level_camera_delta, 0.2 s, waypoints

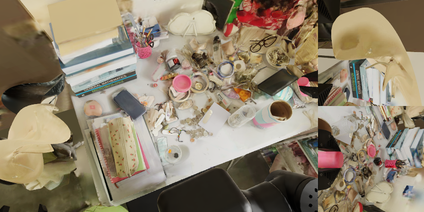R 491 726 287, -73 61 30, 38 -1 93, 32. L -416 774 -83, -3 28 96, 100 -4 5, 108. Camera 991, 0 96 28, 100 0 0

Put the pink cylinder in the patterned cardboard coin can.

R470503468503508510486
